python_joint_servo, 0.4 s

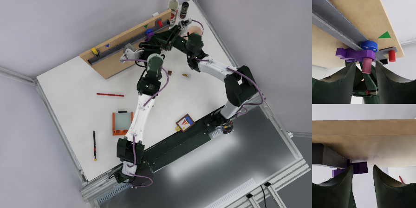R joints 6 110 64 45 -23 91, 526 -150 236, 88 48 1, 0 1 -100, 35. L joints -45 122 110 3 -31 -66, 500 -109 287, 96 -23 -14, 1 -50 86, 36. Camera 166 55 958, 10 -6 -99, -49 -87 1
right.servo_j([0.113, 1.914, 1.124, 0.782, -0.394, 1.585])
right.gripper.move(0.035)
left.servo_j([-0.789, 2.136, 1.913, 0.058, -0.539, -1.155])
left.gripper.move(0.036)

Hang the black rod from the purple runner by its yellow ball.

right.servo_j([0.103, 1.882, 1.078, 0.803, -0.407, 1.584])
left.servo_j([-0.794, 2.122, 1.909, 0.055, -0.536, -1.154])
left.gripper.move(0.035)
